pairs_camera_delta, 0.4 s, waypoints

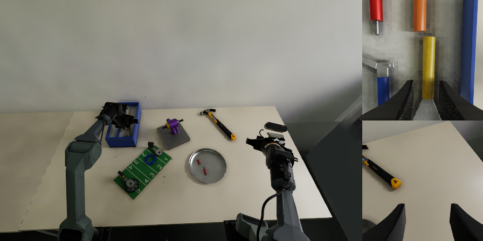R 351 87 747, 25 -13 96, 94 25 -21, 47. L -308 38 1020, 0 42 91, 100 -2 1, 26. Camera 895, 0 -64 -77

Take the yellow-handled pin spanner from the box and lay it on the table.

R: position x=+0 y=+0 z=+0 rotation rx=+0.0 ry=+0.1 rz=+0.0 grip=-1 | L: position x=+2 y=+8 z=+11 rotation rx=-1.3 ry=+0.4 rz=-0.3 grip=-1
